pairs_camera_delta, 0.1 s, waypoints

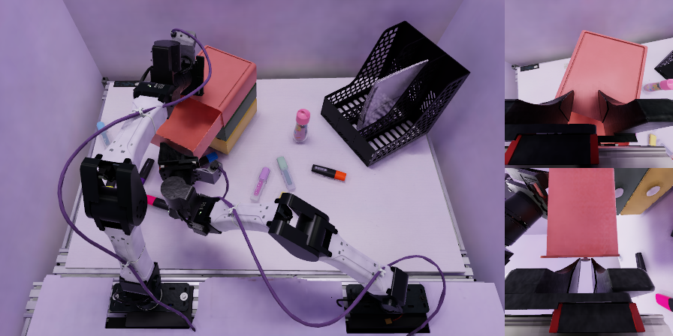R -227 -53 940, -11 -86 49, -2 50 87, 21. L -167 -245 988, 17 -50 85, 98 16 -11, 50. Camera 972, -1 -50 -86

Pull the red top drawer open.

R: position x=-5 y=+3 z=-9 rotation rx=-0.2 ry=+0.1 rz=-1.7 grip=-20 | L: position x=-2 y=+21 z=+16 rotation rx=-5.3 ry=-0.5 rz=+0.3 grip=+1
